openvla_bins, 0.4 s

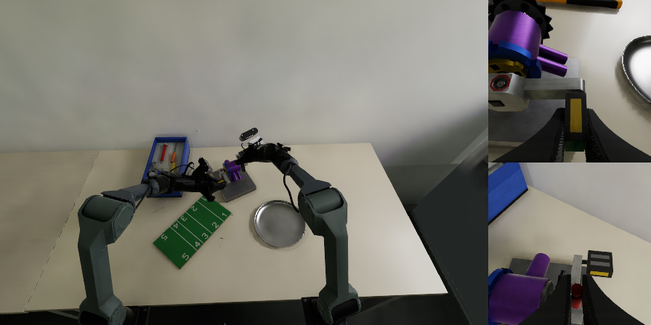R 3 -40 977, -46 -6 89, 81 -43 39, 8. L -91 88 942, 75 11 65, 47 61 -64, 14. Camera 895, 0 -64 -77

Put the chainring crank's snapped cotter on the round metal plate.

150 155 106 131 146 140 0 126 120 122 128 128 128 0
